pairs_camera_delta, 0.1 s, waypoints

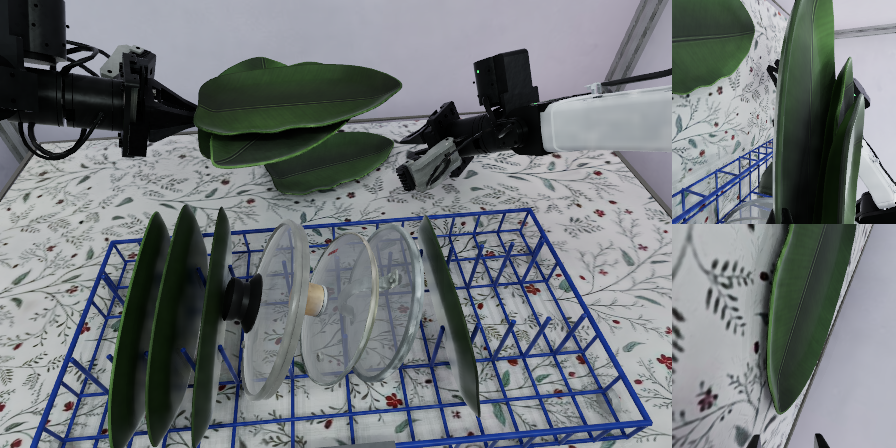R 126 -130 707, -65 0 76, -47 -78 -40, 27. L -168 -135 519, 86 -1 50, 37 -67 -65, 2. Camera 486, -3 -68 -73

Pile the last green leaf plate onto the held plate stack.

R: position x=-7 y=+5 z=+2 rotation rx=-1.5 ry=-1.4 rz=+0.4 grip=+1 | L: position x=+0 y=+1 z=+0 rotation rx=-0.3 ry=-0.2 rz=+0.0 grip=-2
